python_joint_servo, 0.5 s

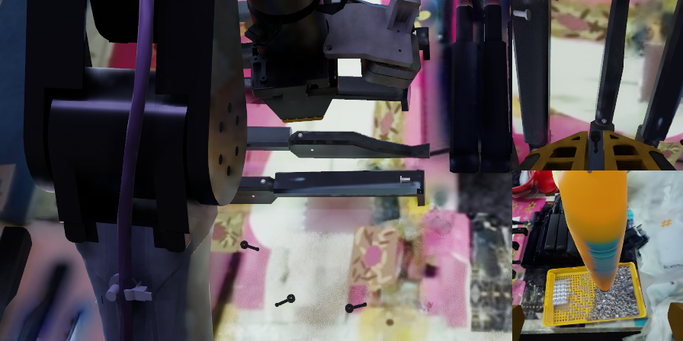R joints -41 40 64 -66 -33 -25, 191 -218 311, 83 0 -56, 0 -100 -1, 93. L joints -5 121 95 -63 -1 79, 402 140 64, 1 2 -100, -99 -10 -1, 5. Camera -109 2 714, 55 22 -81, 12 -98 -18
right.servo_j([-0.707, 0.704, 1.118, -1.150, -0.571, -0.443])
right.gripper.move(0.093)
left.servo_j([-0.085, 2.105, 1.650, -1.104, -0.014, 1.387])
left.gripper.move(0.005)

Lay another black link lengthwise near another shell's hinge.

left.servo_j([-0.017, 2.267, 1.932, -1.244, -0.007, 1.550])
left.gripper.move(0.002)
